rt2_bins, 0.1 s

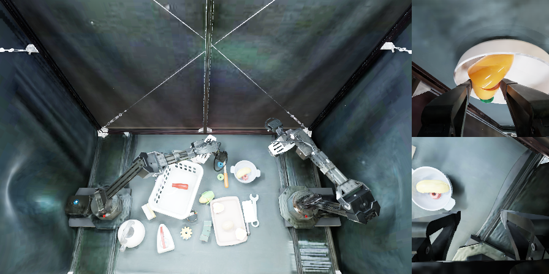R 230 -336 202, 13 7 -99, 51 -86 1, 54. L 308 33 32, 31 27 -91, -89 43 -17, 32. Camera -227 25 1247, 45 -2 -89, 0 -100 2

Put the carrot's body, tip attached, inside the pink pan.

0 128 128 128 128 128 128 26 128 128 128 128 128 128 255
